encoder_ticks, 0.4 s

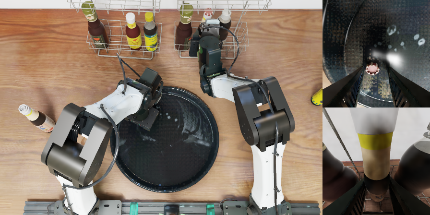R joints 19 131 74 39 18 6, 586 -111 105, 96 -1 -29, -1 -100 0, 43. L joints -28 111 65 -44 1 0, 292 100 17, -1 -1 -100, -45 -89 1, 52. Camera 28 30 896, 34 1 -94, 0 -100 0
2260,3538,2891,2495,2253,2117,43,1729,3316,2790,1544,2060,2047,52

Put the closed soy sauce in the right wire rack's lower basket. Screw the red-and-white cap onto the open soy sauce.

2261,3533,2881,2499,2252,2118,53,1734,3316,2790,1552,2058,2047,24
